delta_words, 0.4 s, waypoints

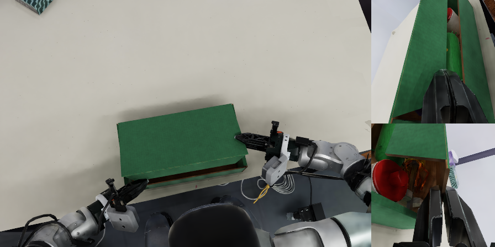R 121 808 195, -95 19 25, -8 -91 41, 2. L -93 823 99, 76 31 57, 23 69 -69, 0. Camera 933, 0 96 27, 100 0 0

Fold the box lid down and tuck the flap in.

R near 1 tipaway 0 close 2 L left 2 down 2 away 1 tipleft 1
